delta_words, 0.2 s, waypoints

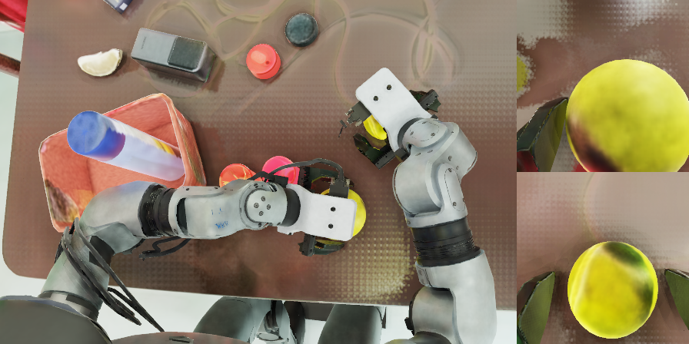R -4 674 180, -36 80 47, 80 2 59, 82. L -66 668 42, 58 82 -5, -20 8 -98, 81. Camera 695, -27 95 16, 96 27 0

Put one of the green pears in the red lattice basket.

L right 0 tipaway 0 open 1
